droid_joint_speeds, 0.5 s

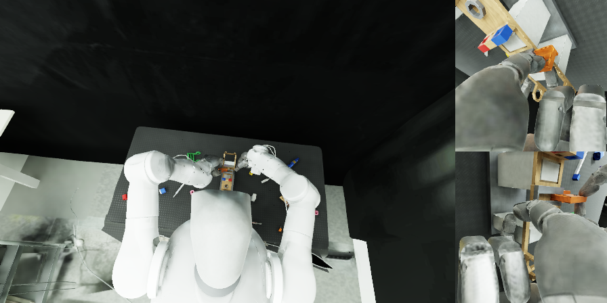R joints 98 -13 -48 56 -18 18 -18, 493 -42 87, -48 48 -74, -70 29 65, 3, tips -36 -91 189, -34 -98 189, -21 -77 97, -3 -80 91, 17 -87 79. L joints 111 -10 -61 90 -35 -33 -19, 472 42 119, -3 -28 -96, 99 14 -7, 5, tips -38 94 188, -39 105 189, -20 80 100, 0 82 92, 19 85 84. Camera 52 -12 1242, 43 2 -90, 10 -99 2

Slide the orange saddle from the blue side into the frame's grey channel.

[0.00, 0.00, 0.00, 0.00, 0.00, 0.00, 0.00, 0.95, 0.000, 0.000, 0.000, 0.000, 0.000, 0.000, 0.000, 0.000, 0.000, 0.000, 0.000, 0.000, 0.000, 0.000, 0.000, -0.01, 0.06, 0.02, -0.03, 0.00, 0.00, -0.04, 1.00, 0.000, 0.000, 0.000, 0.000, 0.000, 0.000, 0.000, 0.000, 0.000, 0.000, 0.000, 0.000, 0.000, 0.000, 0.000]
